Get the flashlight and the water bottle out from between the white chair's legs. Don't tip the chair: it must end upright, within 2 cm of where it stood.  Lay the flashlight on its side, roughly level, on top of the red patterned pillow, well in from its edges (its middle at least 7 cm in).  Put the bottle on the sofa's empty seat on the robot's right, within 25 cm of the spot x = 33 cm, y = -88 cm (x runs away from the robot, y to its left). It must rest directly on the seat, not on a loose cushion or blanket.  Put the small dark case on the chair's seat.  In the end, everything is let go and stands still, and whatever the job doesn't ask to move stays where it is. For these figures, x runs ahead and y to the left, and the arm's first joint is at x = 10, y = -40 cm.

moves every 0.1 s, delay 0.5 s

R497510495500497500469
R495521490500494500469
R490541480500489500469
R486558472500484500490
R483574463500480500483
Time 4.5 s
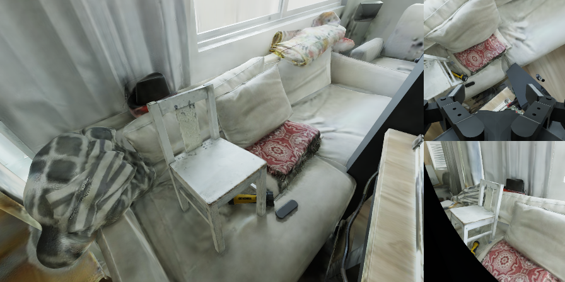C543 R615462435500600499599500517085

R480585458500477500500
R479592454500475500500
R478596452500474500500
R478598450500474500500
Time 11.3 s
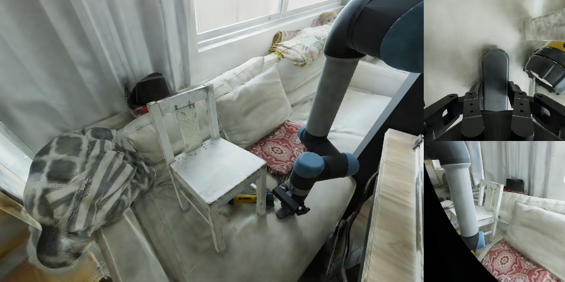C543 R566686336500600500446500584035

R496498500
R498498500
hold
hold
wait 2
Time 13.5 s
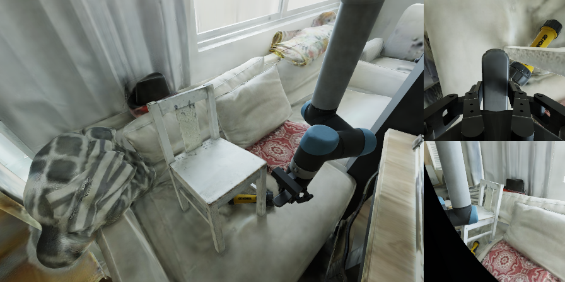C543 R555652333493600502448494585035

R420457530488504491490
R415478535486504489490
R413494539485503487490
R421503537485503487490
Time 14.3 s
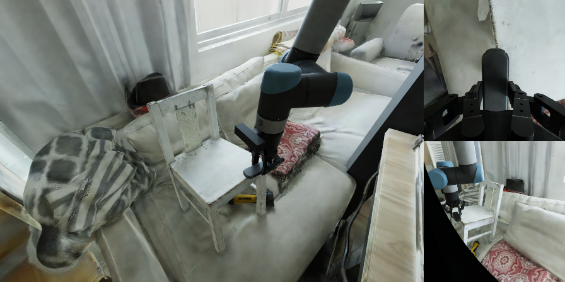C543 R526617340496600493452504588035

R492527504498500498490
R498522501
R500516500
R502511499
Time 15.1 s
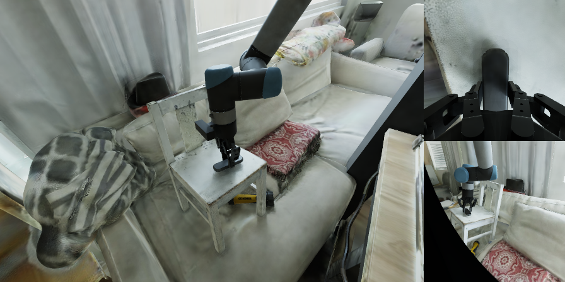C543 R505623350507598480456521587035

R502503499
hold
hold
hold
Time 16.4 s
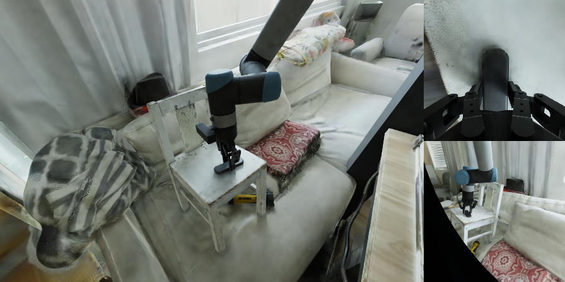C543 R506626349508598480456522587035

hold
hold
hold
hold
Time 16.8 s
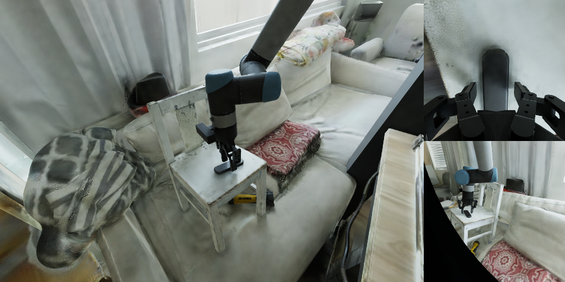C543 R506626349508598480456522587054

hold
R497487503
R495475505
R514471508501504503531
R533470509502509506531
R559480509504515510531
R579490510505520513531
R591506510506524515517
R597519510506526516500
R593537508505527517500
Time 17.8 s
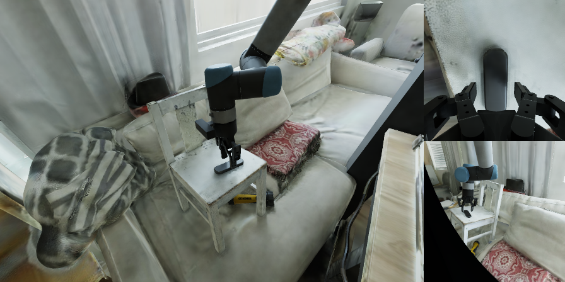C543 R506621350507598480457521588054

R587553507504527516500
R574571504503524514500
R563584502501522513500
R550594500500519511500
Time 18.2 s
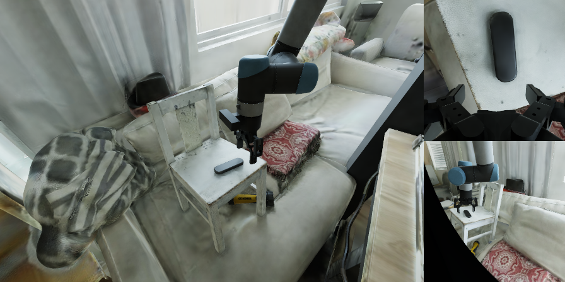C543 R523619352495598483468515594085

R540600498499517510500
R532597497498514508500
R526592497498512507500
R521575497498509505500
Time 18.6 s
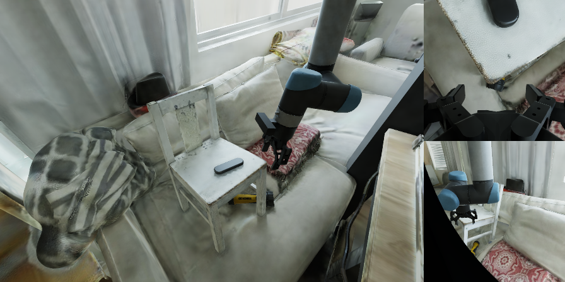C543 R543630354479597489488508599085

R516560498499507504500
R512541498500505502500
R508526499500503501500
R506515500
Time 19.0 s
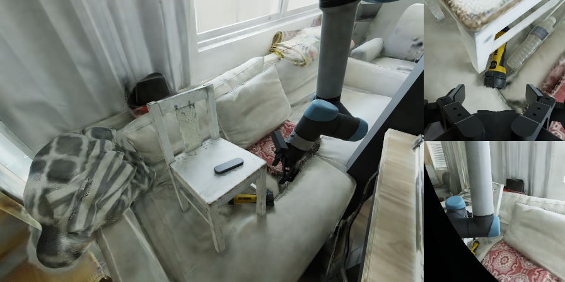C543 R552653353469595492502509600085

R505509500
R504506501
R504504501
R503503501
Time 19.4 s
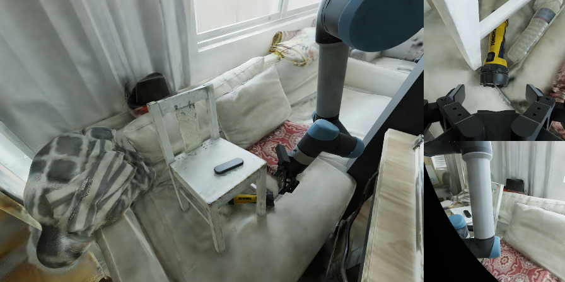C543 R556667352465593493508511599085

R503502500
hold
hold
hold
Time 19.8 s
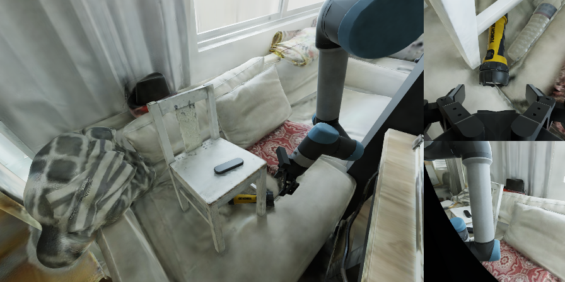C543 R556670352464593493509511599085

hold
hold
R495511498503499502500
R491522496507498504500
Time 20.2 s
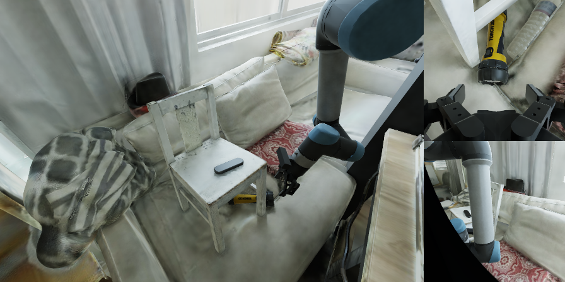C543 R557671352465593493509510599085

R486536495509497506500
R483546494511497507500
R481549496508498505500
R480550498505499503500
R482543499
R485536500
R488529500
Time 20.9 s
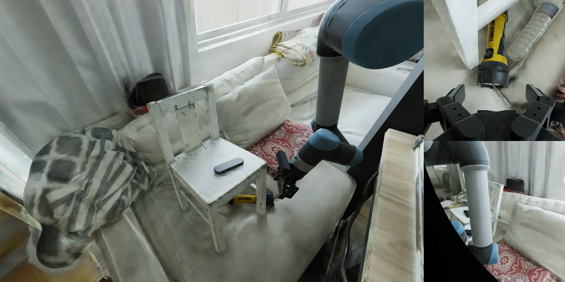C543 R555675352462592497508506600085

R490525501
R493518500
R495512501
R498507501500500499460
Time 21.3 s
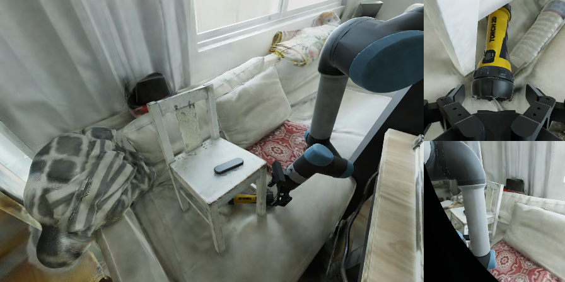C543 R551685351459591501506501600085

R499504501500500499460
R500502501500500499460
hold
R500501500500500500460
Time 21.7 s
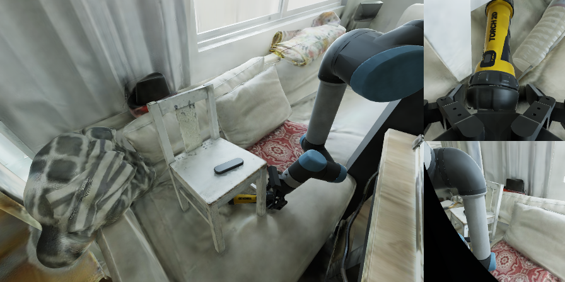C543 R548692351459591502506501600085

R500501500500500500460
R500501500500500500460
R500500500500500500460
R501500500
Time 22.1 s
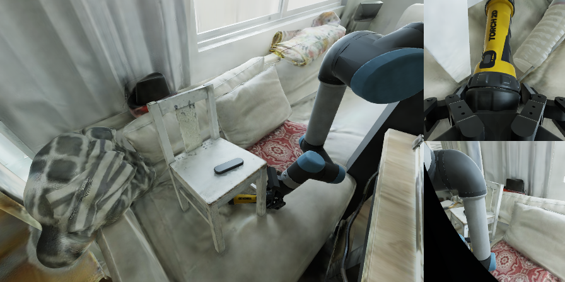C543 R548694351459591502506501600067

hold
hold
hold
hold
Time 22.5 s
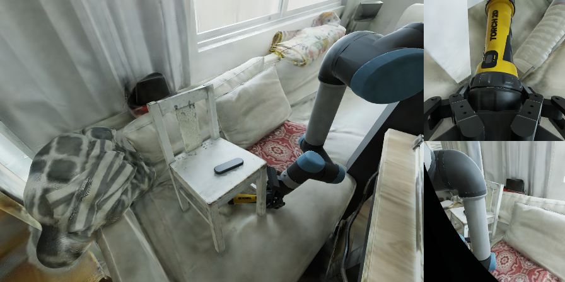C543 R547694351459591502506501600064

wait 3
R505495502
R509490503500499500490
R513485504500498499490
R513481504499498498490
R514477505499498498490
R515474505499498497490
R518471507499497497490
R520468509499497496490
R518470509499497496490
R516472509499497496490
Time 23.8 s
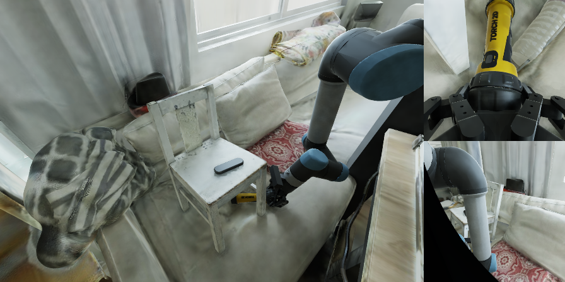C543 R551692352461592501505501600064

R510478506499498497490
R505484504
R500489502
R497492500
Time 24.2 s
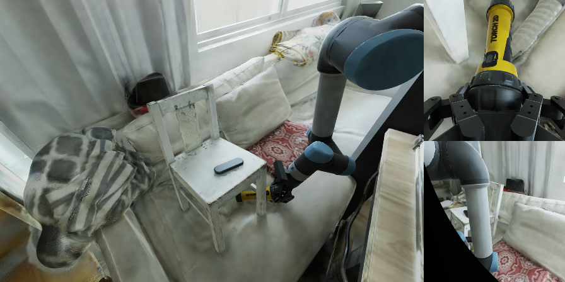C543 R557686354464593500503501600064

R495494499
R495495499
R495496499
R496497499
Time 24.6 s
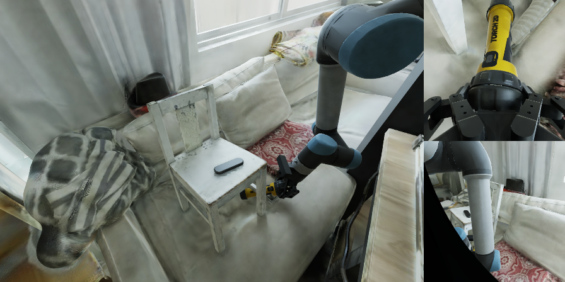C543 R561682356467595499502501600064

R497498500
hold
hold
hold
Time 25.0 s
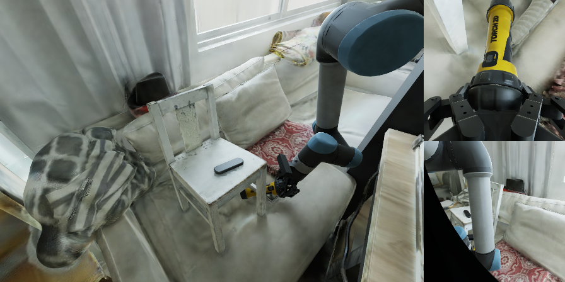C543 R561680356468595499501501600064

hold
hold
R506495502497495502490
R510489505495491503490
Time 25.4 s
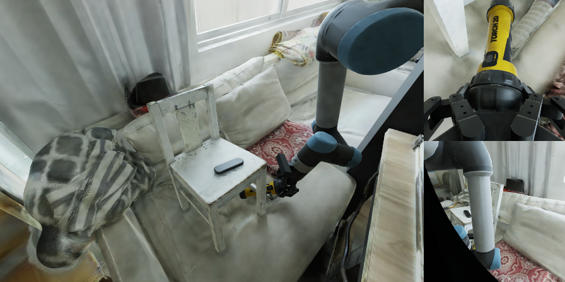C543 R560680356467594499501502600064

R517483509492487503490
R522478514491484502490
R523476517492485501490
R523476519493487500490
R522477520494490499490
R521479521495492498490
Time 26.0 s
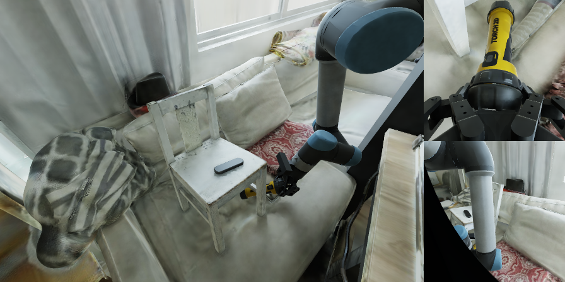C543 R560678356466594496498504600064

R520481522496493497490
R519482523497494497490
R519482524497494498490
R519482525497495498490
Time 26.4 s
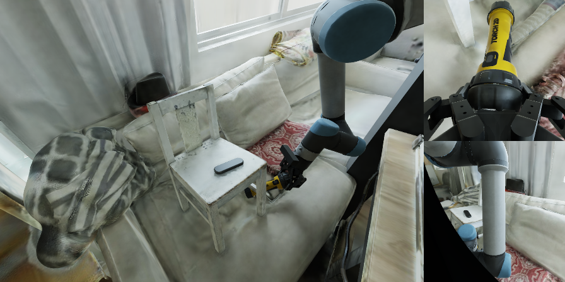C543 R566673360466593485486510598064

R519481527497495499490
R520480529496494500490
R521477534495494502490
R523475538495493503490
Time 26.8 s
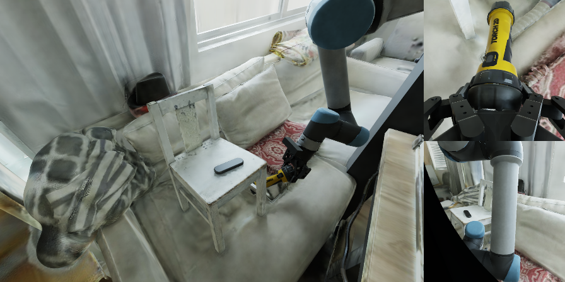C543 R571669366469593480480514597064

R527472547493492506490
R530470554492491508490
R531471558491490509490
R531473560491490510490
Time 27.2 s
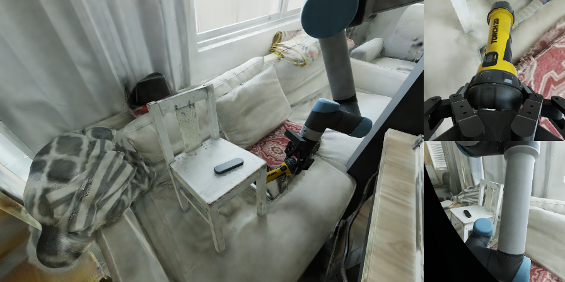C543 R575664372471593477476516596064

R530477560491491510490
R529481558492492510490
R529486557494493510490
R529490555495494509490
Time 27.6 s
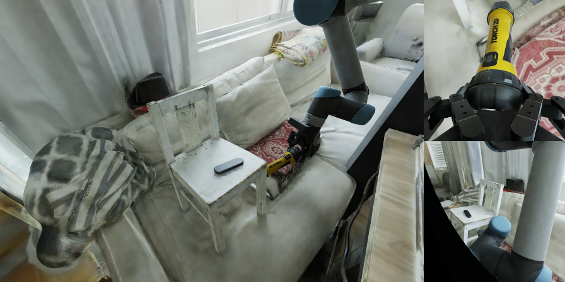C543 R581658383469590470469520593064

R529495554497495508490
R530498554498496508490
R531502554499497507490
R532505555500498507490
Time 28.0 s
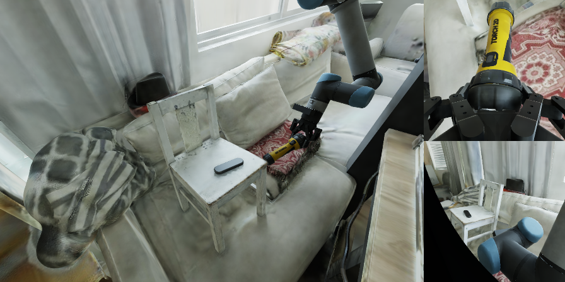C543 R588652398465585461460523588064

R534509558501499506490
R537512560502499505490
R538515561504500503490
R538517561505500502490
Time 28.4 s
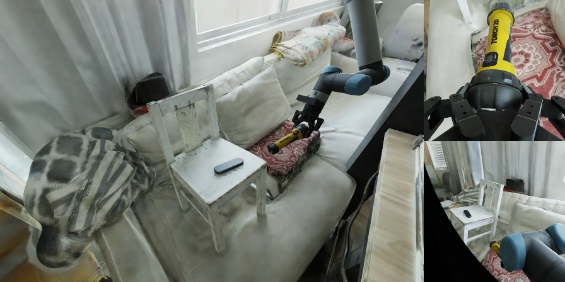C543 R595651412461582457454523586064

R535518555506500500490
R531518548505500499490
R524520535504500499490
R517523524
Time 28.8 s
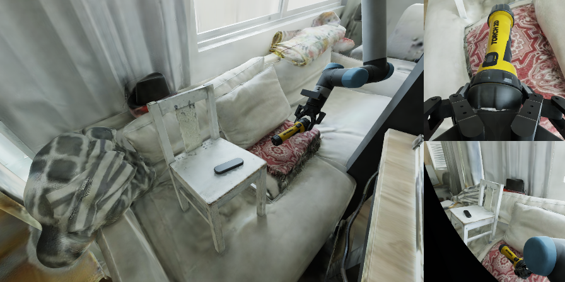C543 R603653426457580458452519585064

R512524514
R508525507
R505519502
R504514499
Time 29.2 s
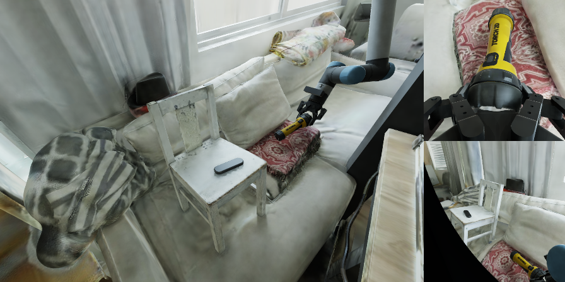C543 R611657440456581462452515586064

R503509497
R502505496
R502504496
R501503496
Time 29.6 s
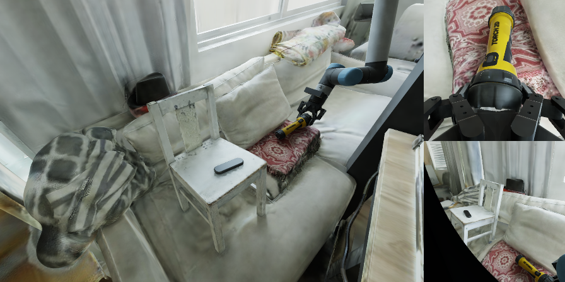C543 R614662445456582463452513587064

R501502496
R501502496
R501501497
R501500498
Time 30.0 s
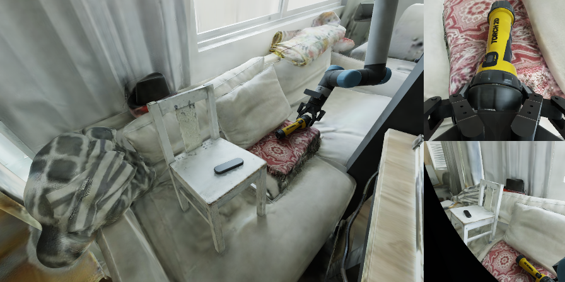C543 R615664446456582464452513587064

hold
hold
hold
R500500500500500500521
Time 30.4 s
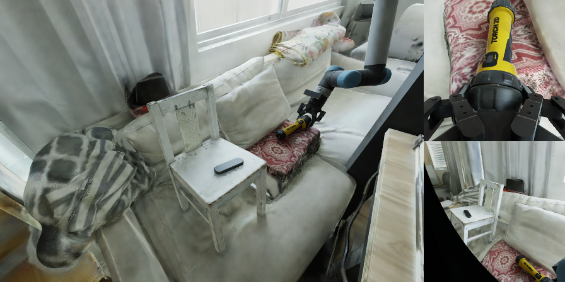C543 R615664445456582463452513587064

R500500500500500500521
R500500500500500500521
R500499500500500500521
R499499500500500500517
hold
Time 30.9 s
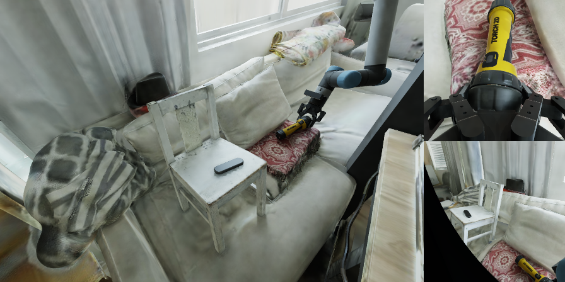C543 R615665445456582463452514587064

hold
hold
hold
hold
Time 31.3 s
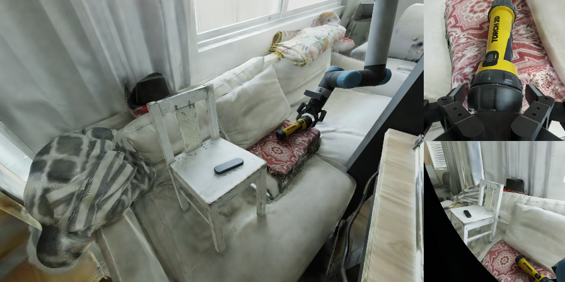C543 R615665445457582463452514587084

R500499502
R500499502
R500499502
R504490506
R509481509
R514465513
R518453516
R500450504503499500500
R480452490507498501500
R458466469508498502500
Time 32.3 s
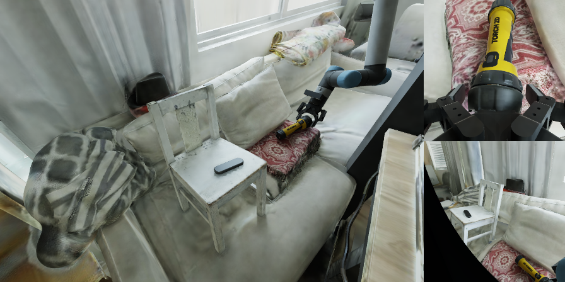C543 R615664445457582463452514587085

R441480452509499502500
R432494439508500503460
R428505429506501503460
R428513423505502504460
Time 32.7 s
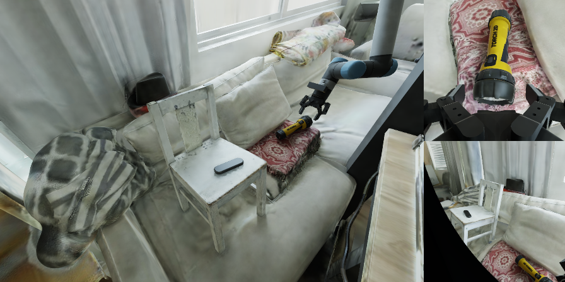C543 R618654448456582463452513587085

R428518420504503504490
R430522420504504505460
R431525419503505505460
R432528419503506505460
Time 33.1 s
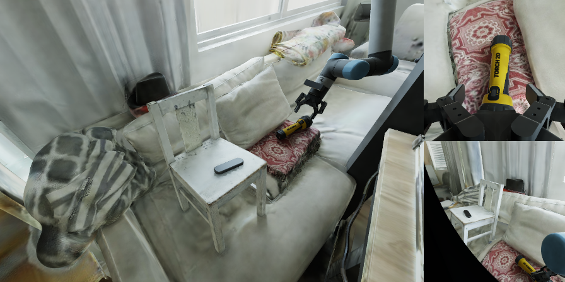C543 R605648439455584469451506587085

R433531419502507506460
R433533419502507506469
R434535420501508506482
R435537421501508506495
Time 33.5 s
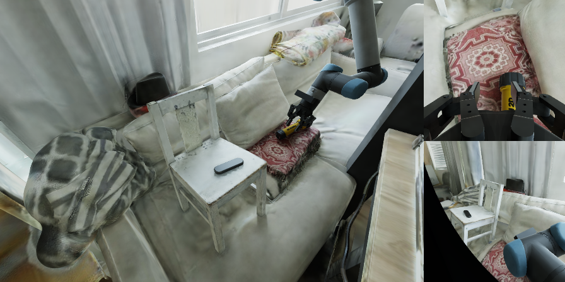C543 R587652422452584474453500588045

R436538421501508505500
R441536427501508505500
R446534432501508505500
R457528445500507504500
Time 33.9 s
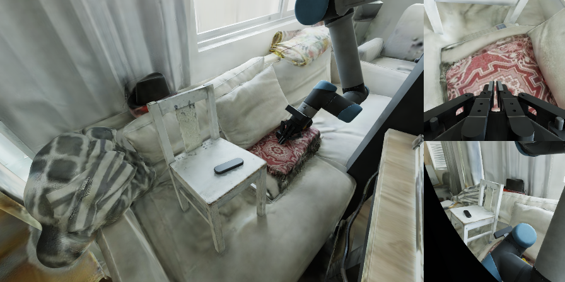C543 R570658403447582479457496590005

R467523457500505503499
R480516471500503502499
R490511483
R496507491
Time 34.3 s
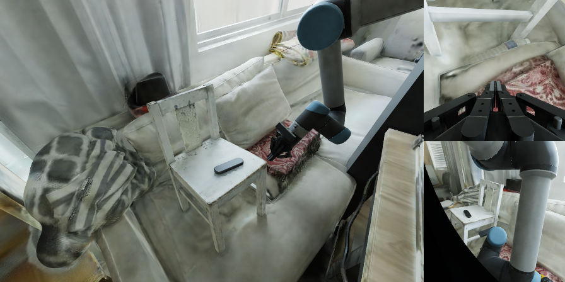C543 R554667385442580483464493593001

R500506496
R502505498
R503504499
R504504499
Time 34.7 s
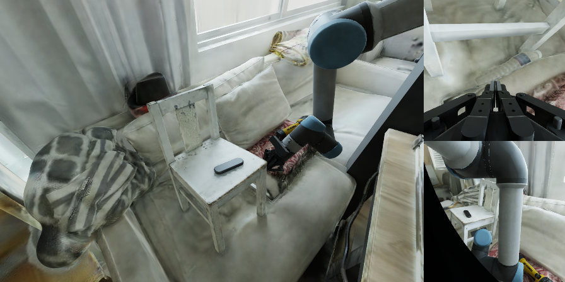C543 R544672374439578486468492594001

R503503500
R502502500
hold
hold
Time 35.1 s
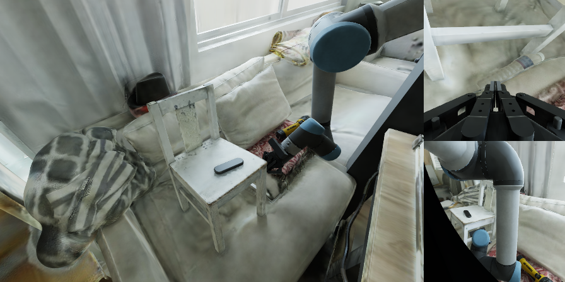C543 R543673372438578486468491594001

hold
hold
R493505500
R488511499
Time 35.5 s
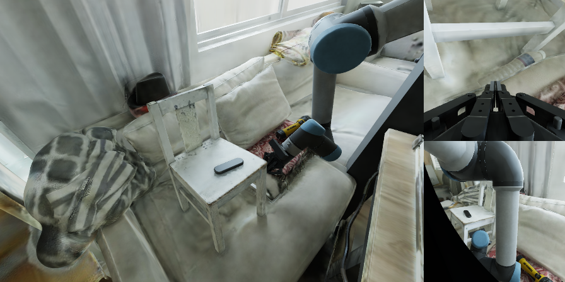C543 R544674372439578487468492595001

R480519498
R475525497
R474528497500501500499
R475529497
R480527498
R485524499
R490517499
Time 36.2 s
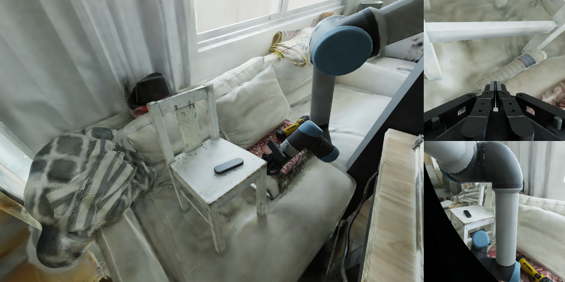C543 R542675372439578487468492595001

R494511499
R497506499
R499503500
hold
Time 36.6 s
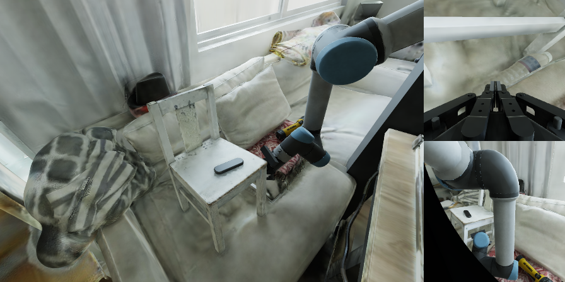C543 R536683371439578487469492595001

hold
hold
hold
hold
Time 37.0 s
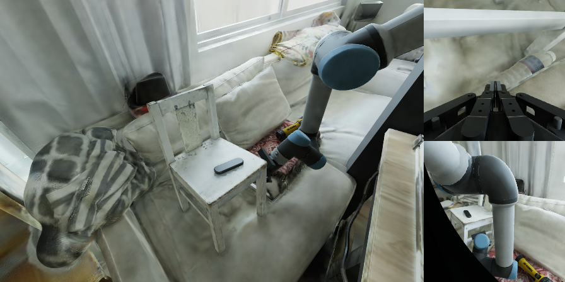C543 R534686371439578487469492595001

R500501500
R500502500
R500502500
R500503500
R500503499
R500503499
R500504499
R500504499
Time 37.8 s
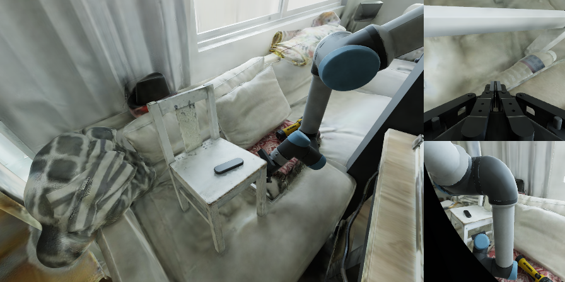C543 R534687371439578487469492595001

R500504500
R500504500
R500504500
R500500500
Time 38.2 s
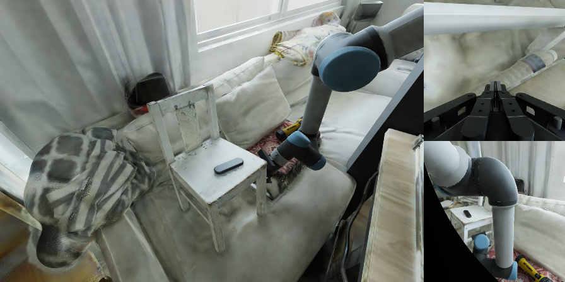C543 R534687371439578487469492595001

hold
hold
R500498500
R500497500
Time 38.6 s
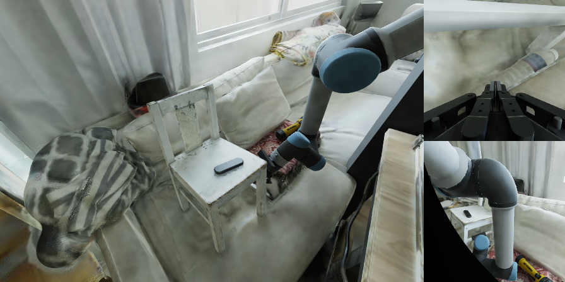C543 R534688371439578487469491595001

R499496501
R499497501
R498497501
R497497501
R497497501
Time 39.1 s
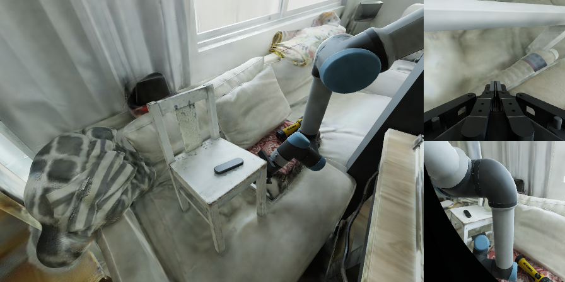C543 R534688371439578487469491595001

R497497501
R497498501
R498498501
hold
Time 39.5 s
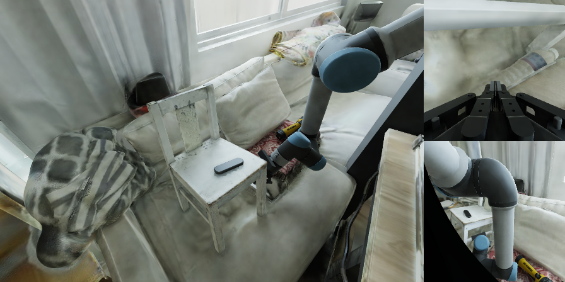C543 R534688371439578487469492595001

hold
hold
hold
hold
